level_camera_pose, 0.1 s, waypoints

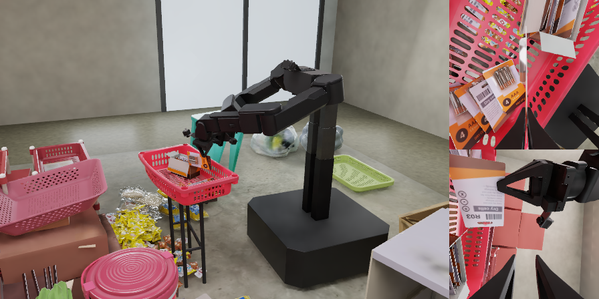R -82 607 1826, -64 -7 -77, 17 -98 -5, 23. L -94 649 1703, -5 97 25, 45 -20 87, 2. Camera 797, 0 34 94, 100 0 0
R479652706436493423517402495023 L477662676495597525545480587002

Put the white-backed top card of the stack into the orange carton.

R479652706436493423517402494024 L466650688484596523551488585000
